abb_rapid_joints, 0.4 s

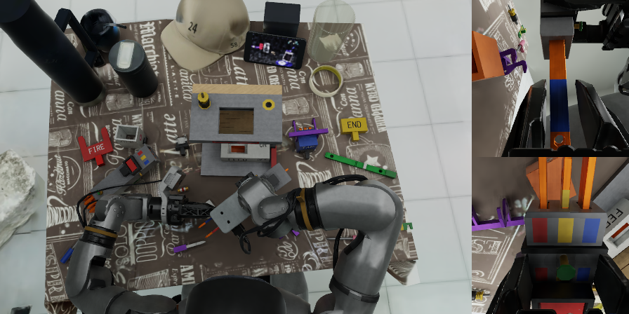R joints -115 -41 92 -30 38 57 52, 238 -24 125, 21 -3 -98, 78 61 15, 44. L joints -23 58 -20 3 -95 70 -52, 200 63 117, -3 -100 0, -23 1 97, 22. Camera 103 1 873, 27 2 -96, 1 -100 -2
T_ROB_R: MoveAbsJ [-115.4,-40.5,91.9,-30.1,37.6,56.6,52.5], vmax, fine, tool0;
T_ROB_R: g_MoveTo 44.2;
T_ROB_L: MoveAbsJ [-23.0,58.0,-20.2,3.4,-94.8,70.1,-51.8], vmax, fine, tool0;
T_ROB_L: g_MoveTo 22.4;

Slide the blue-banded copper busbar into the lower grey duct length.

T_ROB_R: MoveAbsJ [-113.2,-43.1,90.1,-31.3,38.5,55.9,50.2], vmax, fine, tool0;
T_ROB_R: g_MoveTo 0.0;
T_ROB_L: MoveAbsJ [-14.4,65.2,-11.6,2.4,-87.4,57.2,-66.3], vmax, fine, tool0;
T_ROB_L: g_MoveTo 22.0;
